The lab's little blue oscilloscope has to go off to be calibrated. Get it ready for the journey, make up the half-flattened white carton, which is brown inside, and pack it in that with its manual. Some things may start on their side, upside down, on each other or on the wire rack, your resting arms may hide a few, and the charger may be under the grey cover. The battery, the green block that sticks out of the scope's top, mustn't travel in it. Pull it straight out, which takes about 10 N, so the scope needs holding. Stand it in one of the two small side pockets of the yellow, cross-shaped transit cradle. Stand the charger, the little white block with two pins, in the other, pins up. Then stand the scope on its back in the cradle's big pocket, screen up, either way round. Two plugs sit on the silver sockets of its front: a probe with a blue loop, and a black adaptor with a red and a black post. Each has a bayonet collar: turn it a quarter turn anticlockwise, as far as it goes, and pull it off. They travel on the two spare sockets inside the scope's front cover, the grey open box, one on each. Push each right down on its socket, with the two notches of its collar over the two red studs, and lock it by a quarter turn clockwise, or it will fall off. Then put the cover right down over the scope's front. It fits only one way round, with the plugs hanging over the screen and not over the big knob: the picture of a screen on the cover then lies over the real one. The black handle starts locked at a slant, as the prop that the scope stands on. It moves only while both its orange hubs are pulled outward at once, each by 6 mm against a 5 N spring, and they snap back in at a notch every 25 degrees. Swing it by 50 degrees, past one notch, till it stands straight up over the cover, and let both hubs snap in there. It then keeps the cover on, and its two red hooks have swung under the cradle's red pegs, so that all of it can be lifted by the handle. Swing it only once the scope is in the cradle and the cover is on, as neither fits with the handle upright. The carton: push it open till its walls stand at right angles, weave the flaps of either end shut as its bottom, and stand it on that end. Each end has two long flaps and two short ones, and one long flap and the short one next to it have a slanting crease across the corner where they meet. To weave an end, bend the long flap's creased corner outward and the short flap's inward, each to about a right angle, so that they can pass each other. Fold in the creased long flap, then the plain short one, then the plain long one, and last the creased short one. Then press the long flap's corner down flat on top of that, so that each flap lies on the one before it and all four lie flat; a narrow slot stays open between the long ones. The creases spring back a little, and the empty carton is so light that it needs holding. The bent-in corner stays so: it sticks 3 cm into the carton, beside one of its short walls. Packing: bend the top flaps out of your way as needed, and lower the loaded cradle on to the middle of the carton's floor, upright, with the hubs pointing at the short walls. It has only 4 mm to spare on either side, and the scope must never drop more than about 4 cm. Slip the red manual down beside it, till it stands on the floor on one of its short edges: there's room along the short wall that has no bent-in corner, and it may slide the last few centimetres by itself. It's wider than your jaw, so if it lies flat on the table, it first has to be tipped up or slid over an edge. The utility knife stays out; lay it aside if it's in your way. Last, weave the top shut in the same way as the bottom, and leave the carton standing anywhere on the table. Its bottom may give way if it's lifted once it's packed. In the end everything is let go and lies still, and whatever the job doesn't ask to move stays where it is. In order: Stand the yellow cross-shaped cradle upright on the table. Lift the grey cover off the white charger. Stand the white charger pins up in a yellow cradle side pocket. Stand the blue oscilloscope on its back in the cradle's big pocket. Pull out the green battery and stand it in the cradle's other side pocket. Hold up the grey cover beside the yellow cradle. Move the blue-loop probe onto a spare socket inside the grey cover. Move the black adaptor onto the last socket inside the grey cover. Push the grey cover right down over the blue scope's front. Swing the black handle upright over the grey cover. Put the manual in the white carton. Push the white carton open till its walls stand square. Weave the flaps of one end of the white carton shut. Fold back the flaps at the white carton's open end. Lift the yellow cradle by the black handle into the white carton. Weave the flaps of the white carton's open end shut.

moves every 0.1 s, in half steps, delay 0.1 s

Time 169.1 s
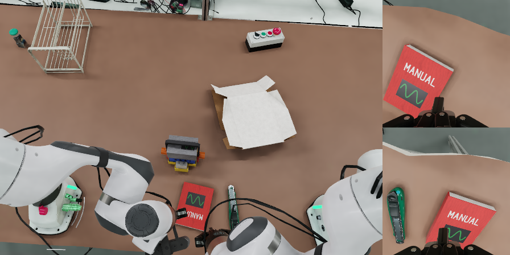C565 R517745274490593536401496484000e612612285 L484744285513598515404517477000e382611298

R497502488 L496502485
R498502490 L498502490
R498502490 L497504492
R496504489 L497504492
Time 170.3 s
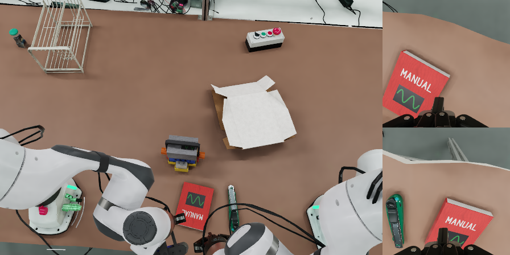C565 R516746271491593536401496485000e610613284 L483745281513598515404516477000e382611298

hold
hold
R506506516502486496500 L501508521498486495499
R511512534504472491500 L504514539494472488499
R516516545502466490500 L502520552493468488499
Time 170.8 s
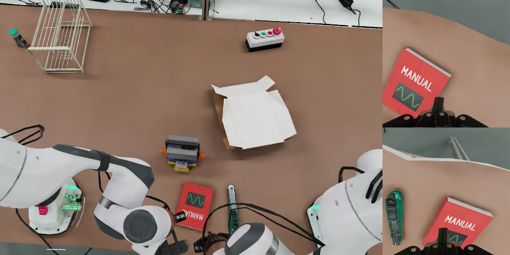C565 R517747274490592537403500475000e610613285 L484747285515598515408519467000e383611298

R515512543502466490500 L502518547494466488499
R515512538502466490500 L502516543494466488499
R515514538502466490500 L503516546494468488499
R513514542502466492500 L500520547493468488499
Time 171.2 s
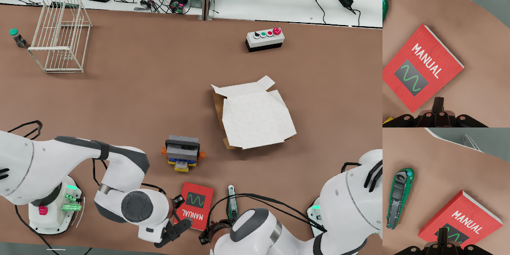C565 R519750281488592537411507454000e612612286 L485750293519597514419523446000e384611299

R515512543504466491500 L502518547493468488499
R516512541504464491500 L504520544493468488499
R515512538504466491500 L503520546492468489499
R513514542504466491500 L504520544490468489499
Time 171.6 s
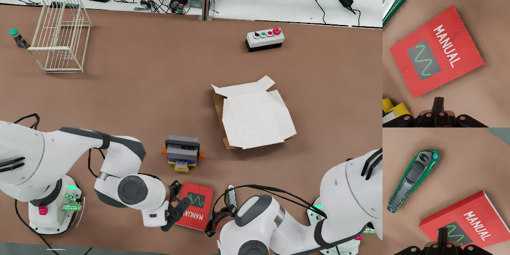C565 R522754291485592536429516431000e614611288 L485754304524596514440526425000e387611302

R514512540504466491500 L504518544490468489499
R514514540504466491500 L501520545492468489499
R516512541504466491500 L501518545492468489499
R509506524503480495500 L502512528494480493499
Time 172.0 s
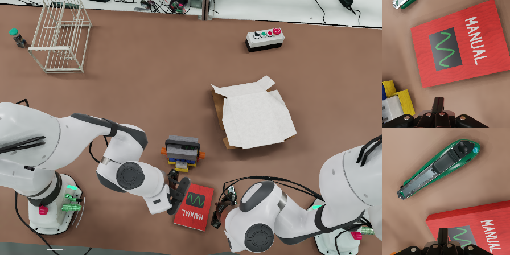C565 R525757299483592536450524417000e614611290 L486757313528595513461524411000e391612306

R507504519502484496500 L499514526494482493499
R507506519504480495500 L499514526494480495499
R510508525503480495500 L499514530496482494499
R506506516500486496500 L500508520497490496499
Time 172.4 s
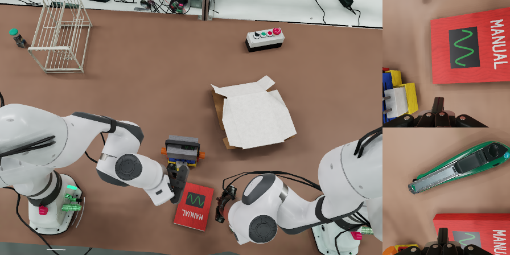C565 R527758304482591536462527412000e614611292 L487759318531594512474521406000e394613305

R504504511501490498500 L499506506
R506504512502488496500 L497504501
R507506514502488496500 L498502504
R505506513501488498500 L497502505
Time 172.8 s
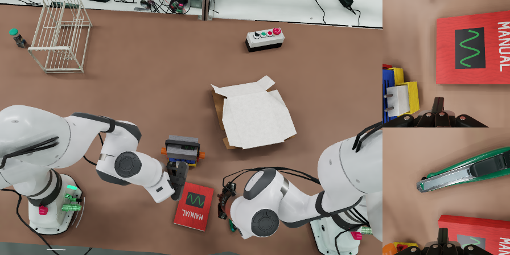C565 R527759307481591536470530409000e614611293 L487760319532594512476521405000e395613305

R504506511501488498500 L498502504
R507506512502490496500 L496502503
R503502508501494498500
hold
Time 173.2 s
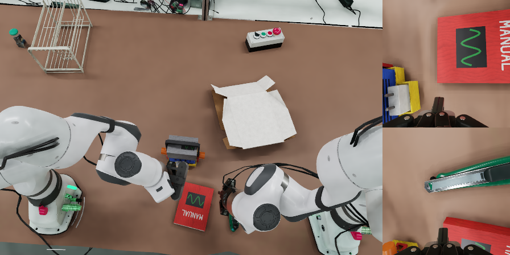C565 R528760309480591536476531408000e614611293 L486760319532594513476521405000e395613304

hold
hold
hold
R497526501 L505526498
R495552502 L508550497
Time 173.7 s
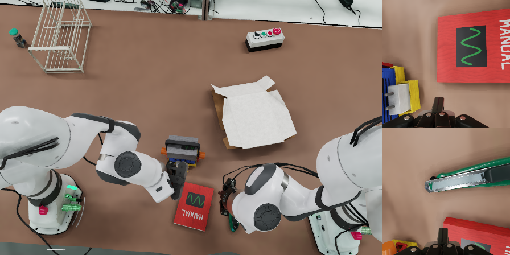C565 R528761309480591536477531408000e611612294 L486760319531594513476521405000e398614303

R490568502 L511570496e584536473
R486560502 L511576492e588542477
R488544501 L511568490e578540486
R494538499 L510550494
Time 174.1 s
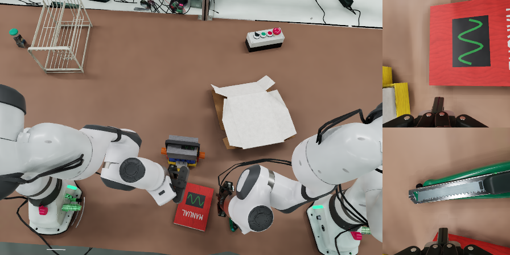C565 R527772309480591536477531408000e600616297 L487772319531594513475522405000e407619300

R496522500 L509518495
R488506501 L510502494
R485496504 L515498496
R480498504 L519500493
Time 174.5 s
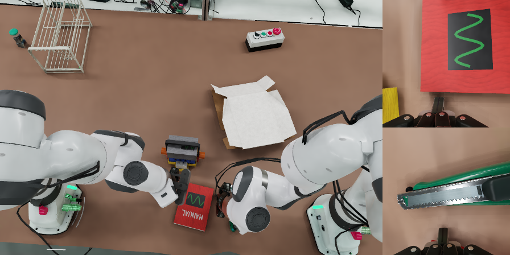C565 R525776309480591536477531408000e595619298 L489776318532594513476521405000e414623299

R483502503 L517502492
R490502502 L511502496
R490496502 L511498496
R491486500 L509488495
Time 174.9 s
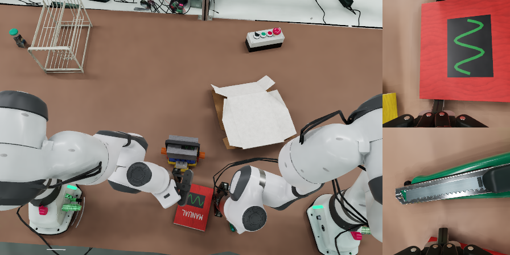C565 R524777310481591535477531408000e595619298 L490777318531594513476521405000e415623299

R489478499 L510480494
R489470499 L510472494
R489470499 L509468491
R491480500 L510478494
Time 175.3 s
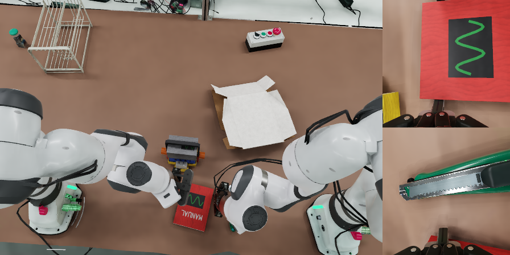C565 R524773309481592535477531408000e597618298 L490774318530594513476521405000e412621299

R490490502 L510488494
R492494503 L511494496
R492494503 L511494496
R492494503 L511494496
R492494503 L511494496
R492494503 L512494497
R492494503 L512494497
R488490501 L514488493
R487484500 L517482492
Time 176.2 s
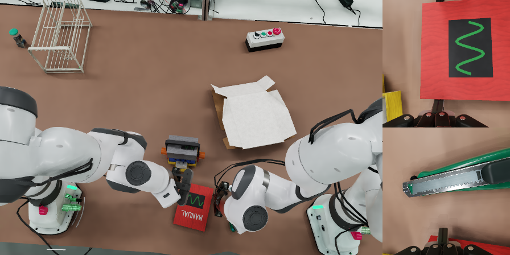C565 R524773309481592535477531408000e599617297 L490773318530594513476521405000e410620300

R485466495 L516466485
R485452490 L516450481
R484444483 L513442473
R482448483 L514444471
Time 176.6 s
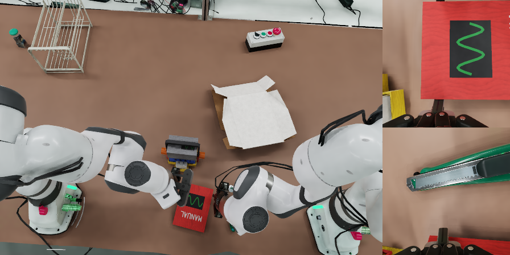C565 R523767307481592535477531408000e603615296 L489768316529595513475521405000e405618300

R481452480 L513446468
R481452480 L513446468
R479452475 L513448464
R477454474 L511450463
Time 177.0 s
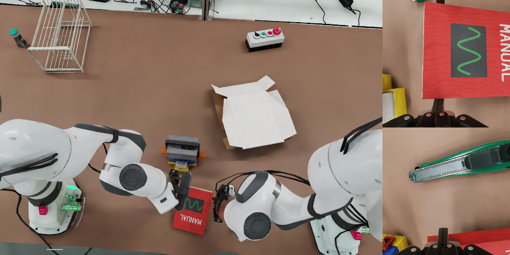C565 R522759302481592535477531408000e610612293 L488760311529595514476521405000e395614300

R477456469 L511454459
R477458469 L509452458
R477462465 L507452448e448494469
R475466464 L507450443e442496459
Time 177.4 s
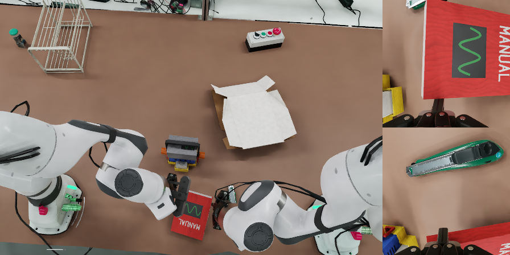C565 R521752296481591536477531408000e615611290 L487755306529595514475521405000e388612302

R476470462 L504450440e444498460
R474468461 L506458445
R473472463 L509472453
R474474461 L509480453
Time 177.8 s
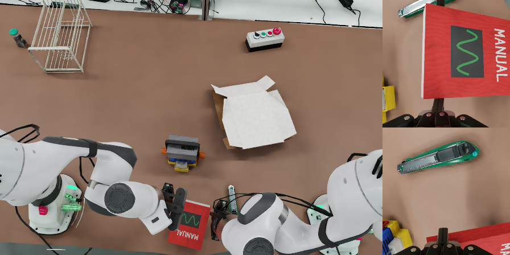C565 R519748287481591536477531408000e617611288 L485748296530594514476522405000e378611295

R474480461 L508478451
R474484466 L507478452
R478490481 L511482468
R481492484 L512486475
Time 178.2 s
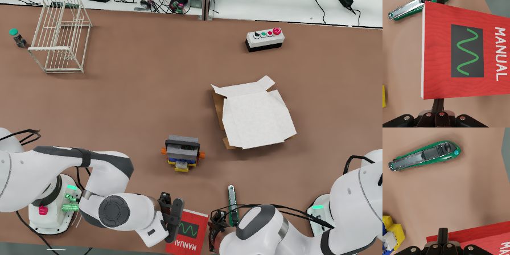C565 R517746279481591536477531408000e617611286 L483746288530594514475521405000e375611292

R483492485 L512488475
R480490482 L509488471
R483492490 L512488479
R485494495 L512490484
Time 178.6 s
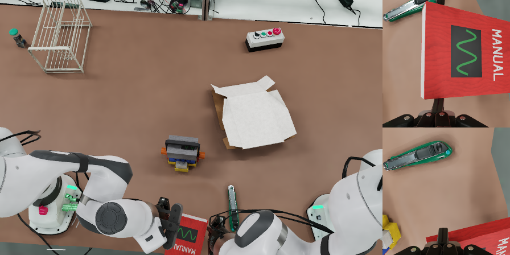C565 R516745276481591536477531408000e615611286 L482746284530594514475521405000e373612291

R486498491 L511492481
R485496490 L512494484
R486498493 L511494485
R486498493 L510496485
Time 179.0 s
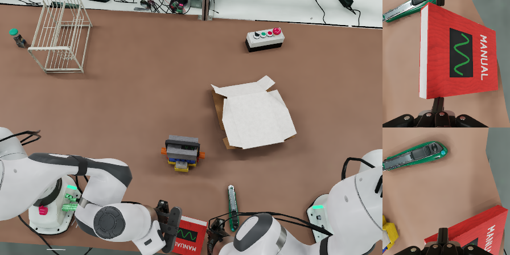C565 R515746274481592536477531408000e614611285 L481746282530594513476521405000e373612291

R487498494 L511494485
R487496498 L512494493
R489494504 L514494498
R489494504 L512494497
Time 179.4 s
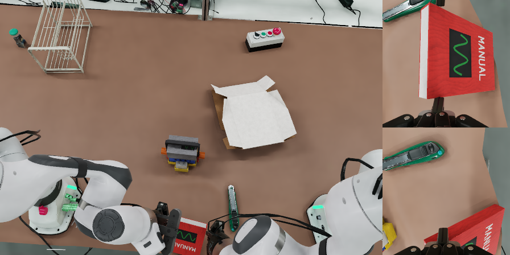C565 R515746273481592536477531408000e613612285 L481746281530594513476521405000e373612290

R488494503 L512494494
R489494504 L513492495
R489494504 L513492495
R489494504 L513492495
R489494504 L513492495
R489494504 L513492495
R489488504507500499500 L512488497507500494499
R490484506514500498500 L514484498514500493499
R488482506520500496500 L513480500519500492499
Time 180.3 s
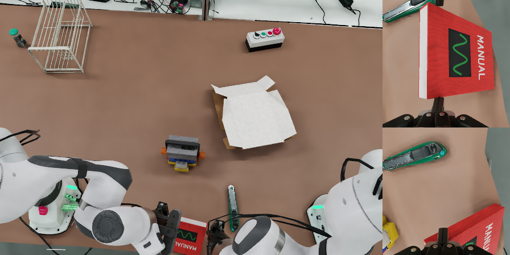C565 R515745273483590540477536409000e613612285 L481746281532593518476526407000e371613288

R489484504519500498500 L513480500519500493499
R489486508519500498500 L515482505517500492499
R489486510519498498500 L515484505519500493499
R491488514521498497500 L516486508519500492499
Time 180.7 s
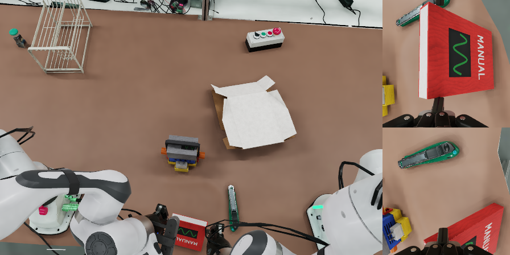C565 R515743274485585550478547414000e610613284 L481744282534590529477538410000e367616280

R490488515521500497500 L515486510521500492499
R491490518521500497500 L516488512519502492499
R493490519521498497500 L517488515519502492499
R492492521521498497500 L517490515519500492499
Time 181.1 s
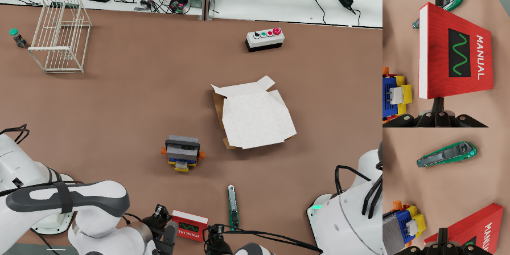C565 R516742277489577563480560422000e605615282 L482742285537583542479551417000e363620272

R493492519521498499500 L517490515519500492499
R491492518517498497500 L516492512519502493499
R492494516514498498500 L516494512514502493499
R491494514512500499500 L515494510509500495499
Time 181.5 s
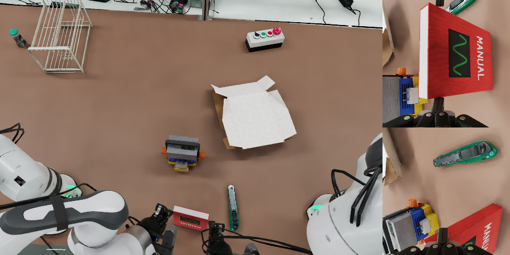C565 R517741281491569572483570431000e601616281 L483741289541575552481563425000e360626264

R491496514511498501500 L516494508509502495499
R493496514512498499500 L516494508511502496499
R492496516512498499500 L516496508512502494499
R489496508506498501500 L514496502506502496499
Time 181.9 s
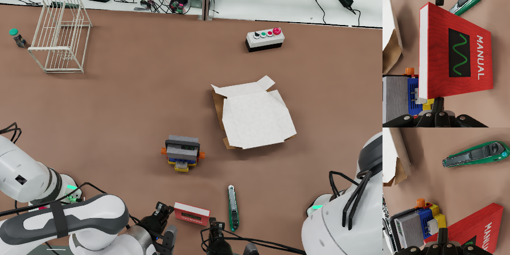C565 R518741284492563577484576436000e599618281 L484741292542570557482568429000e359629260

R488496503 L512494497
R488494503 L512494494
R489494504 L512494494
R489494504 L512494493
R489494504 L512494493
R489494504 L512494493
R489496504 L512494494
R489498504502498501500 L512498494501502498499
R489502504504498500500 L512502493504502497499
R489506504507498499500 L512506494506502496499
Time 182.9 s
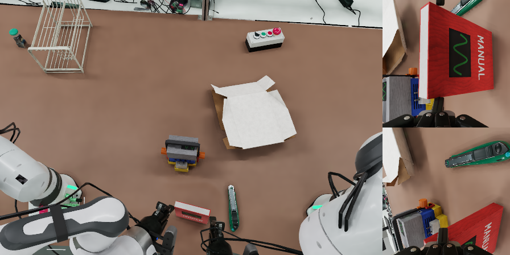C565 R518741284493562578484577438000e597618280 L484742293542569559482570431000e359631258

R488508501506498501500 L513504495506502496499
R487502500 L511500496
R488496503 L512498494
R490496502 L508498497
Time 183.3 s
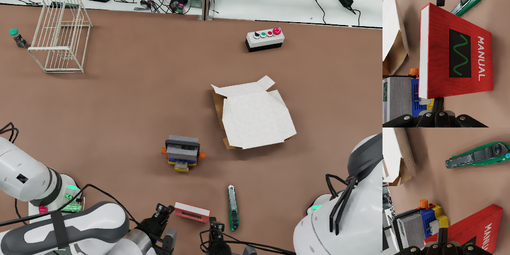C565 R518743284493560580485579440000e595620280 L484743293543566561483573433000e359633256

R493496501 L506498496
R497498501 L501498498
R500498500 L498500499
R507498499 L493500501
R512498497 L488500503
R512500497 L489500504
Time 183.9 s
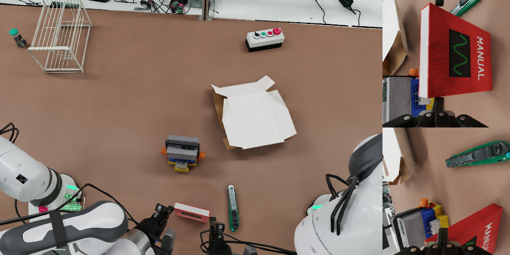C565 R518743284492559580485579440000e595620280 L483743292544566561483572433000e358633256

R515500496 L489500504
R517500497 L488500506
R520500496 L483500508
R518500495 L484500506
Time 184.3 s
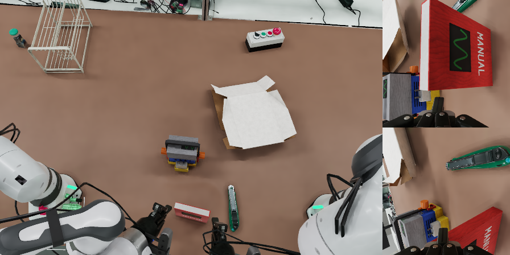C565 R520743283492559580485579440000e597619279 L481743293544566561483572433000e356632257

R512502497 L492500503
R507500499
R505500498
R504500500
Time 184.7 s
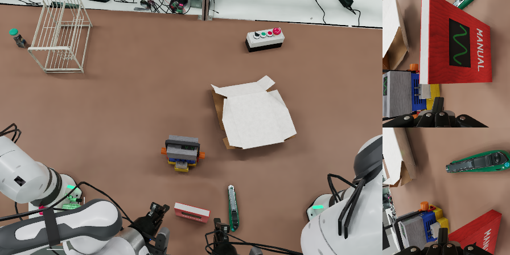C565 R522743283492559580485579440000e597619279 L480743293544566561483572433000e355632258

R504500500
R504500500
R504500500
hold
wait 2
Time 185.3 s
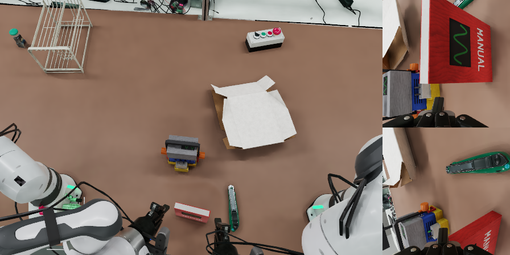C565 R522743283492559580485579440000e600617279 L480743293544566561483572433000e355632257

hold
R512472497
R525446494
R534426494501502498500
R541438513499512497500
R538452531497524496500
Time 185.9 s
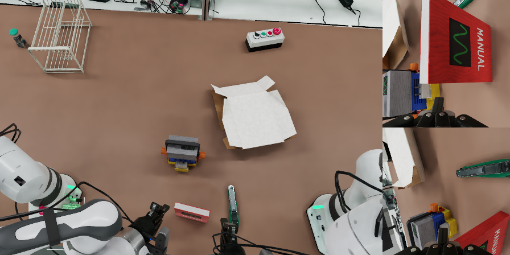C565 R529730282495559580483579441000e608614280 L480743294544566561483572433000e355632257

R537464548495532496514
R535472552494534495505
R536478555494536493500
R535478556494538493500
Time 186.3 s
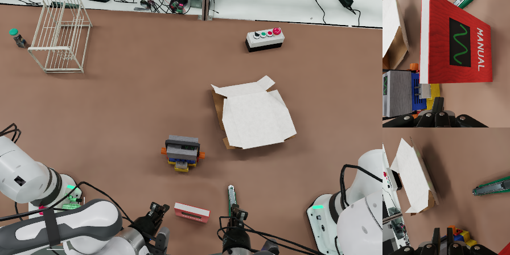C565 R536725292514562577472577443008e614612282 L480743294544566561483572433000e355632257

R534476554494538495506
R533476551494536495506
R532480544494532495507 L488472503
R528486533495528496500 L476446509498498499499
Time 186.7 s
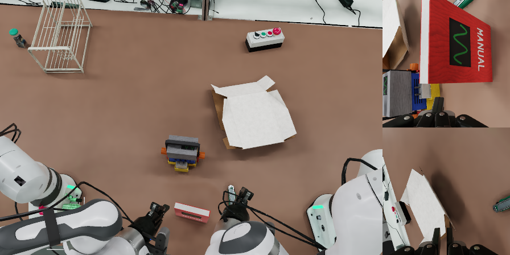C565 R543720303536564568460576449011e615611285 L480742294544566561483573433000e353632258

R523488526495524496500 L465432508
R529486532495528496500 L470454508488492506514
R533486538495536496500 L482468514481486508500
R537488539494538495506 L495484515474482512500
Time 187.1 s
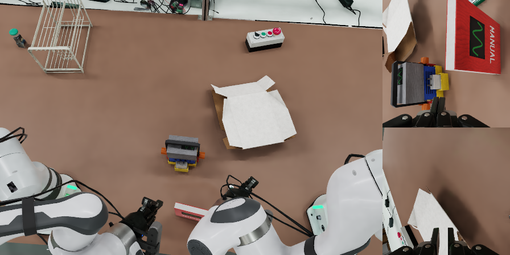C565 R550717311553565554451576457014e615611288 L475731296539570559487568428013e346627268

R535490534494538495506 L497494512473482511495
R534492527494538495508 L497502507471480510500
R534494527494538493500 L498502508468480511500
R534498523494536493505 L501506507467480513509
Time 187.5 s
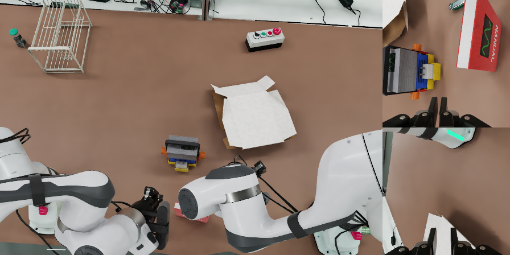C565 R557715317566566536443576467022e614611291 L475730299528582550494553416008e351621275

R534498521496536494500 L503504508468482511509
R533498518495538496505 L504502506468482511511
R533498520494538495500 L504502506467482509505
R529500518494538495506 L507502503465482508508
